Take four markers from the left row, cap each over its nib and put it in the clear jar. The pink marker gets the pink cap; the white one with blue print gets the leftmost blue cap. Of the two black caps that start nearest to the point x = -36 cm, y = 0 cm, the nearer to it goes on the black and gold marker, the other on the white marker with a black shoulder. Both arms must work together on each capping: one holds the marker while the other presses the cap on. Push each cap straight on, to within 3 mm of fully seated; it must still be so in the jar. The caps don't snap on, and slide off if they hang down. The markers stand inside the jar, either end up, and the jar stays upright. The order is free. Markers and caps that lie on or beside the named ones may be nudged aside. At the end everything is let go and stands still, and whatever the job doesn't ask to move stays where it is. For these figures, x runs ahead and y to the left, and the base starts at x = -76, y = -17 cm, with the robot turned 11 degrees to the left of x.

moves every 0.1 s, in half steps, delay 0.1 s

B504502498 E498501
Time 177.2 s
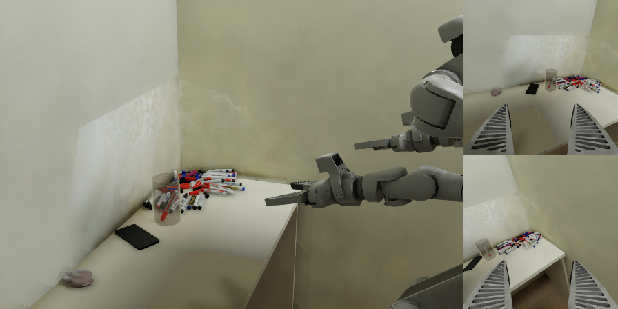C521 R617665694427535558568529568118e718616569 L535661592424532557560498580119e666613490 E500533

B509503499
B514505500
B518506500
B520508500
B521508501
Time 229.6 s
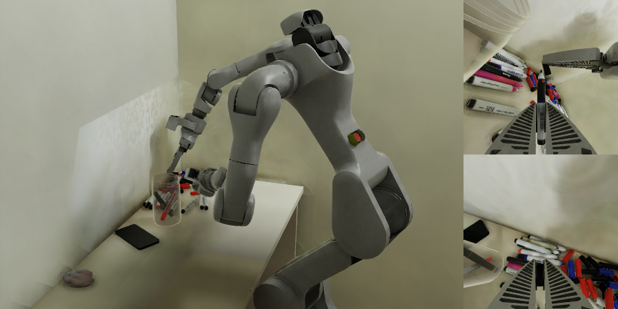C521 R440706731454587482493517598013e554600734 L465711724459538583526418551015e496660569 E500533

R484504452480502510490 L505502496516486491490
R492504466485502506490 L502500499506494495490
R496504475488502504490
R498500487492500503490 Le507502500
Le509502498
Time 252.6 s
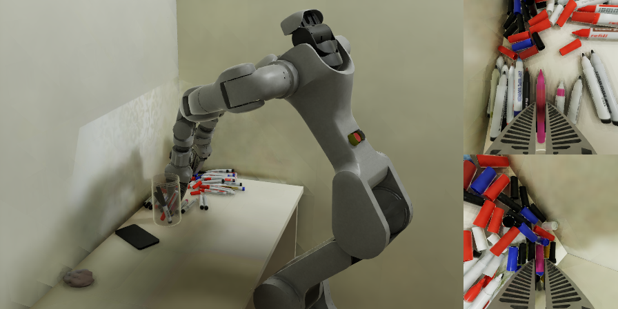C521 R459729792473591531450459576015e547610727 L447732722483596520597520487015e480599641 E500533

R504492495 L505484504
R508480491 L510466510e477482492
R511464492 L511442514
R509452496 L508430514501498502490
R503446488498508504490 L515428514507490492490
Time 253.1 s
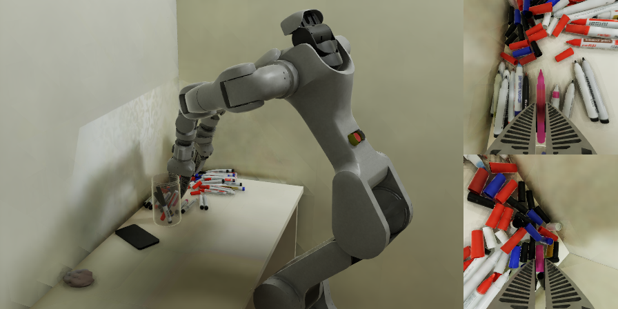C521 R461726789474592530449460576015e549605730 L450725724484597520597519487015e476597639 E500533

R497444480495512506490 L517434510511480484490
R491442474493518508490 L514450499513472480490e437500453
R488446471492520509490 L521468492513470478490e438520444
R485452466490524510490 L516474491515468476490
R482456463488528511490 L520482487515466474490
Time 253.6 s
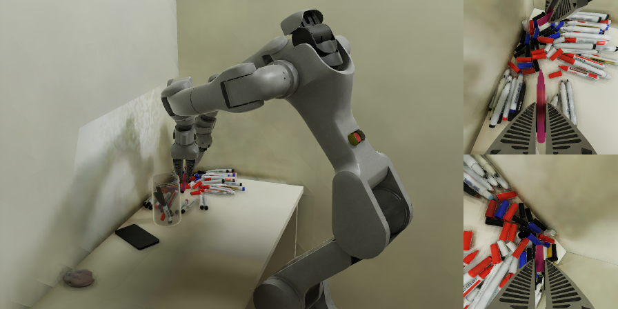C521 R460714780473592528461463585015e552597734 L457709727494595530600503509015e462597628 E500533

R481460459487528510490 L527490482516464471490
R483462458486528511490e503508500 L530492483514464469490
R479464456486526511490e506512501 L531494484517462470490e475564416
R494480452483526508490 L532492489517462470490e480558410
R487478447482522509490 L516488488520460473490
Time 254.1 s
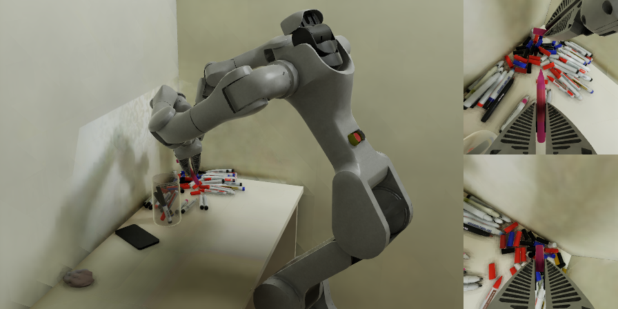C521 R453704768469592522486472595015e553596734 L464703726507589545589474537015e454614608 E500533

R483476445481520512490 L520488490521462472490
R481478442480516513490 L526496485521462472490
R483482440478512511490 L525496486521462472490
R477484440478510511490 L526500485524464472490e528560404
R474484439477508512490 L522502486525464474490e536556405
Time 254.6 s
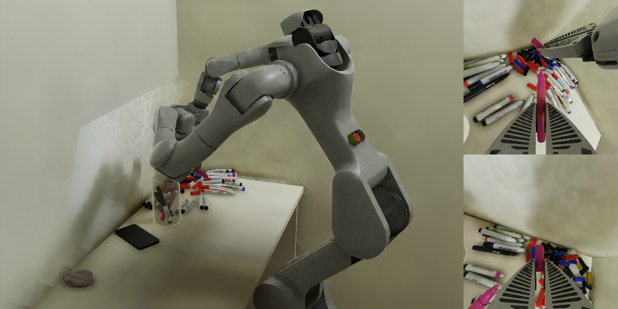C521 R448698751462592510502490600015e555598735 L468697726508575565564446555015e457632586 E500533

R475486436477504512490 L511504484528462477490
R476488435478502514490e521528502 L505508486530462480490
R475490431476500515490e522532499 L505518484531464482490
R485502431476500511490 L501520484534464485490
R483498435476500511490 L499520486532466486490
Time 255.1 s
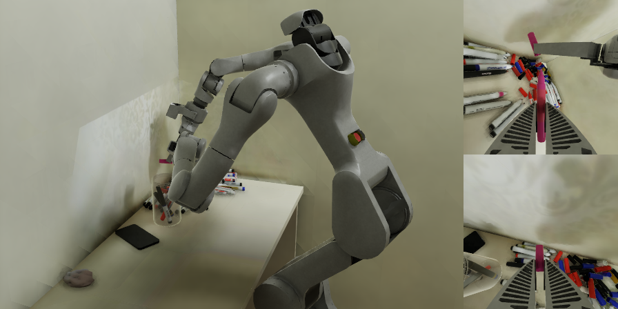C521 R441694734451587493504511599015e560602736 L468696724495554584535422552015e471646565 E500533

R482490436477500512490 L499518486529470486490
R509498456484502509490 L500514490520478490490
R532504473491502504490 L498514491511484494490
R533508490 L500506497506492498490
R522504496497500502490 L503504500
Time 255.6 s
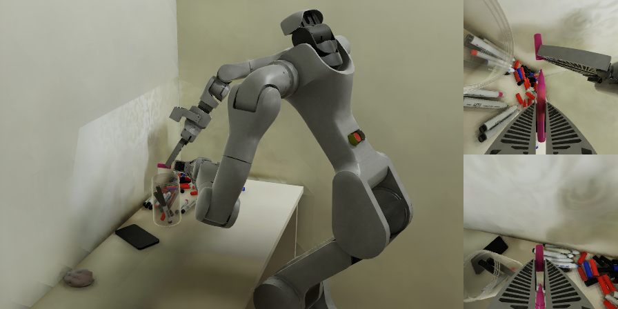C521 R442694722445581481502524597015e566606737 L466698721481538590520411541015e485654557 E500533

R509500498
R502500503
hold
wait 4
R499496506501502504490
R498494507500504507490
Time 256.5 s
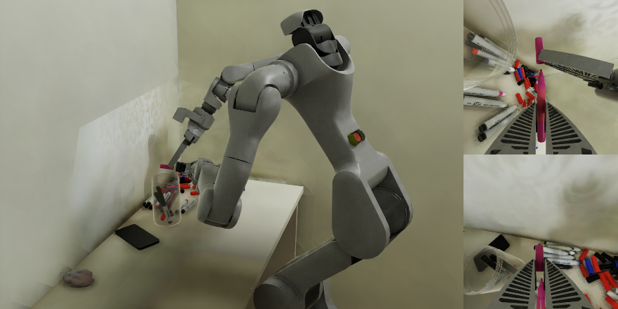C521 R444694721444580480502526597015e570606737 L467699721480537591519411541015e486654557 E500533

R502500506500504507490
R508504507500504507490
R514504505
R517504502
R518504501
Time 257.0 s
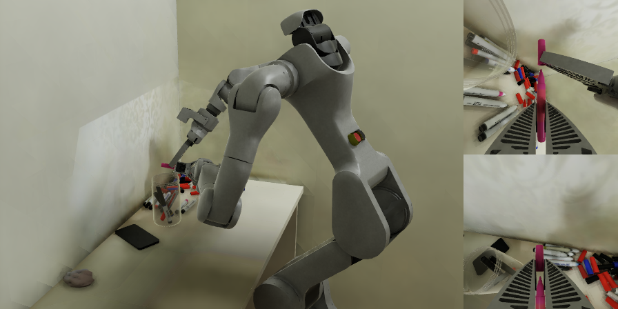C521 R445694722439577481503526596015e576607737 L467699721480537591519411541015e486654557 E500533

R520506503
R524506502
R526508501
R526510501
R526510501
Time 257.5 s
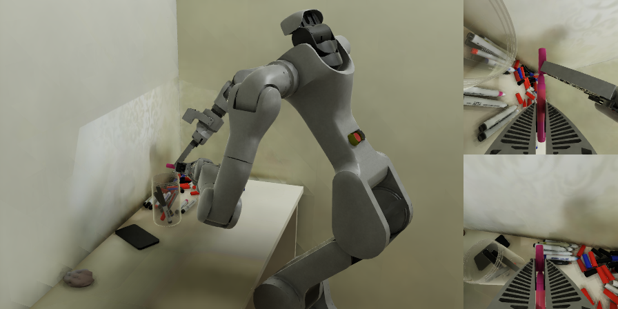C521 R450695722439577481503526596015e581607738 L467699721480537591519411541015e486654557 E500533

R520508500
R517506500
R514506499
R513506500
R508504501
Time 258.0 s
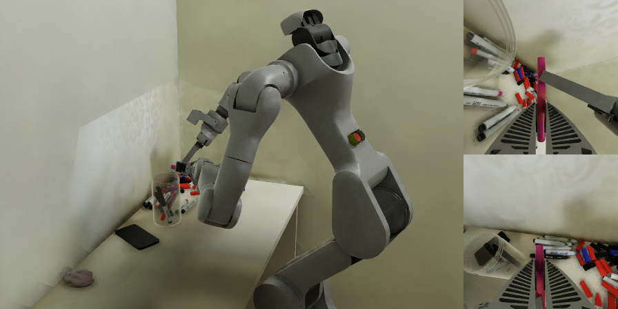C521 R454696721439577481503526597015e585607738 L467699721480537591519411541015e486654558 E500533

R504504502
R503504500
R503504500
R503504500
R503504500
R503504500
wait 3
R500502500500500500517
R498500501500500500518
R504500492496502495516 L502502489497508510490
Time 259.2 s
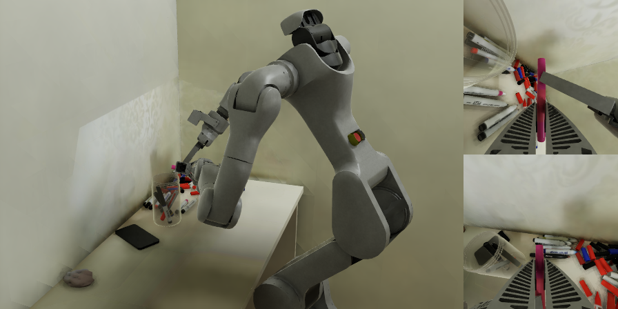C521 R455696721439577481503526597022e585607738 L467699721480537591519411541015e486654557 E500533

R508494487494506489500 L507504480493514518490
R509488478491506484500 L511500474494518525490
R508484477489504486500 L516500471493520528490
R509486476491504484500 L518502467494522532490
R511486472490504483500 L516504465494524535490
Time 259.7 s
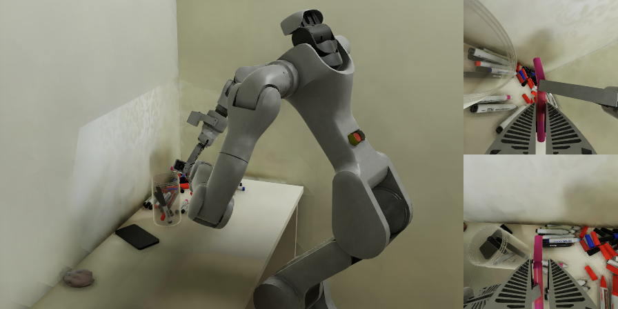C521 R459697717448583478510531594030e581606738 L467700715483539590540419543015e481649552 E500533

R514486465490502480500 L516506461496526538490
R517488462490502477500 L513504458498526541490
R519490458493500478500 L515508456501524542490
R517490460495498476500 L516508458504522542490e498478464
R514490459498498477500 L516510461506520538490
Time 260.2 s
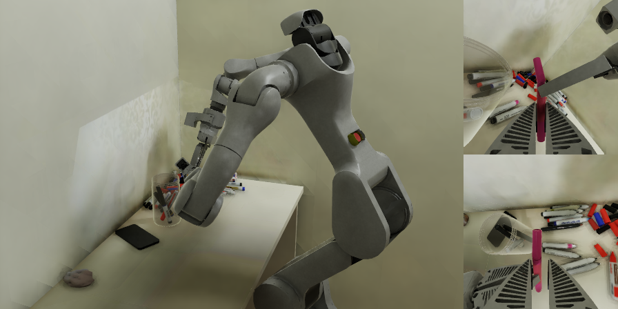C521 R466697708466590473519535592030e570603738 L469700706488535593574441532015e475642544 E500533

R510488463500498480500e443492491 L512512463508518534490
R508488467501498482500e447490490 L510512467510516527490
R509492468501498482500 L511510472510514523490
R504492472502498483500 L510508477510512520490
R501490474502498486500 L510506480510510517490
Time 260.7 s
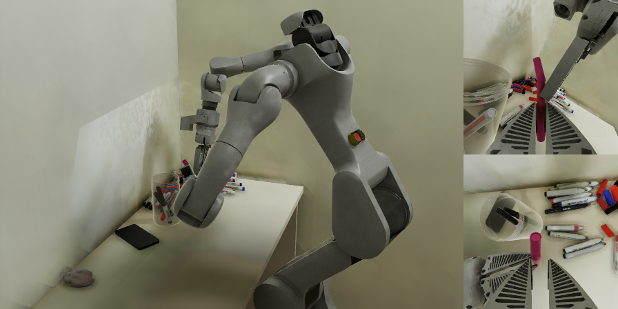C521 R472697700484595473525530592030e558601736 L470700699493524597591463516015e476639540 E500533

R495488484500498493500 L510508487504506509490
R491490494 L511506494
R492492496 L512504499
R492492493 L512504499
R492492493 L512504499
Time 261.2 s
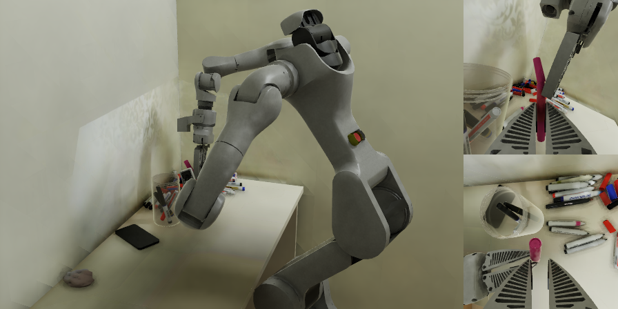C521 R473696699490596474526528593030e553599734 L470700697494521598594468513015e476639539 E500533

R494492495 L512502499
R494494495 L510502500
R495496496 L507502500
R496496498 L503502500
hold
hold
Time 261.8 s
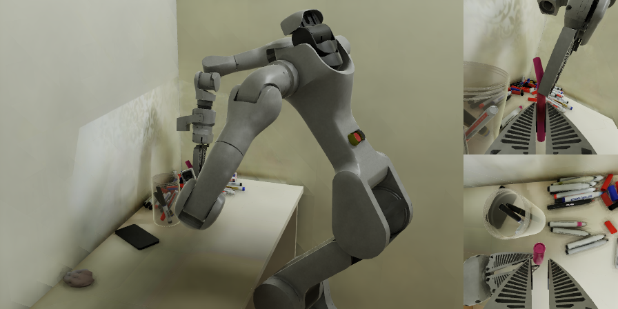C521 R472696698489596473525529592030e553599734 L471701697495521598594468512015e477639539 E500533

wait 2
R500502497
R499502496
R499502496500500500469
R500502497502500499469
R502502499502500499485
R502502499500500500485
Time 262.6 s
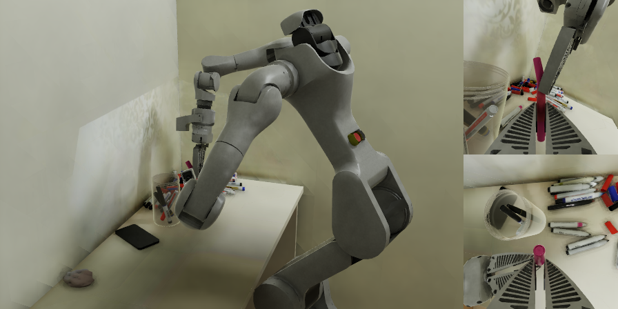C521 R471695698489596473526528592015e553599734 L471701697495521598594468512015e477639539 E500533

R502502499500500500485
L500498500500500500516
L500500500500500500516
L500500500500500500515
hold
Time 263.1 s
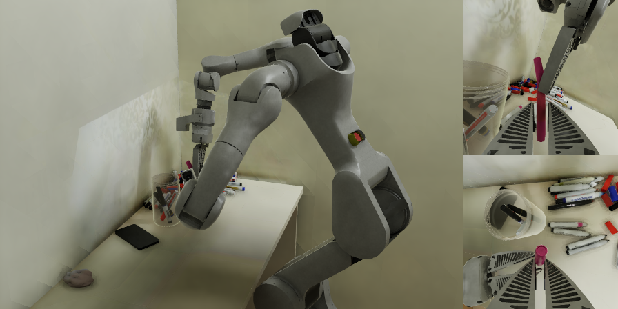C521 R471695697489596473526528592015e552599734 L471701697495521598594468512027e477639539 E500533

hold
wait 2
R494486509 L500494480
R490472517503500500490 L501490462
R480436507511496504490e489442506 L500490450
R476412495518494507490e488416507 L503492448
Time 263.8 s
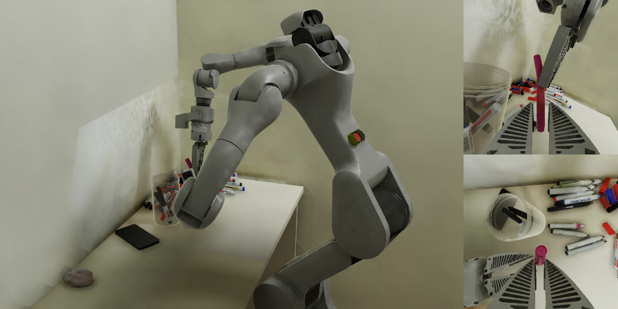C521 R471692698490596475525527593015e551596734 L472699693495521598594468512029e476637536 E500533

R463386480523492510490 L502496466
R462380473528490511490 L502500486
R453394471532488513490
R442408473534488512490e448396461 L497496500
R429444479534488512490e432410446 L497496500
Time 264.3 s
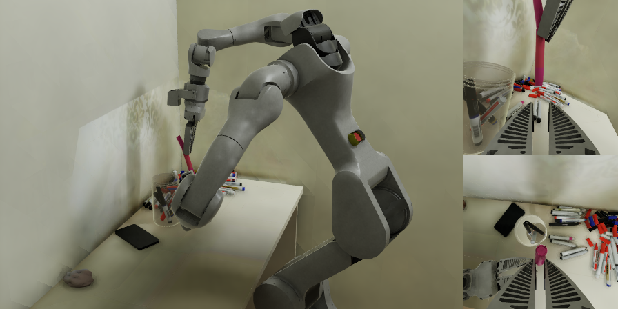C521 R463669693484599494517508598015e545577732 L472699687495521598594468512029e476633533 E500533

R411464485535486514490
R434508492526490505490
R464538495517496500490
R483558500508498494490e464500465
R488564501504500492490e468500467
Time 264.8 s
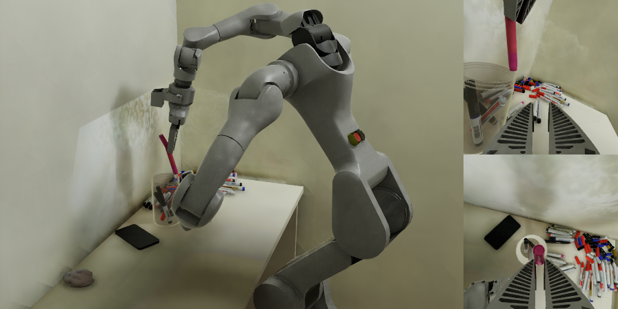C521 R450670690480597513510489599015e531569721 L472699687495521598594468512029e476633532 E500533

R486556501504500495490
R490560500501500494490
R493566500500500493490
R493568500500500490490e468528464
R494564499501500492490e470526463
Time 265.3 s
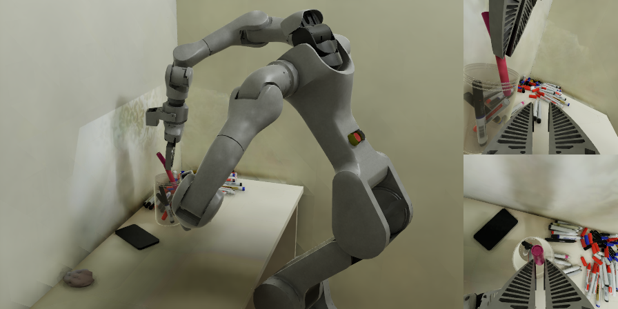C521 R448686690486598514510487599015e525574714 L472699687495521598594468512029e476633532 E500533

R486554495501500494490
R490552497
R496550501
R498548501
R497546502
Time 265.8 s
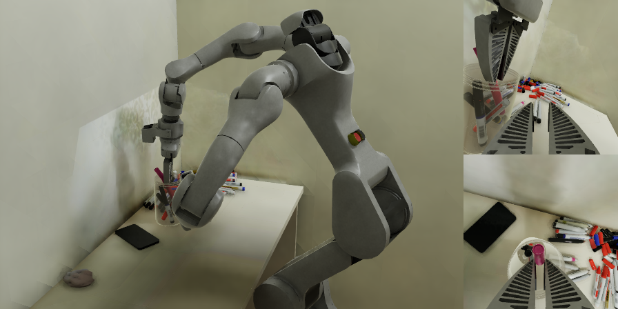C521 R446699690489598514510487599015e520582708 L472699687495521598594468512029e476633532 E500533

R496538501
R496532501
R497518502
R497506502
R497500502
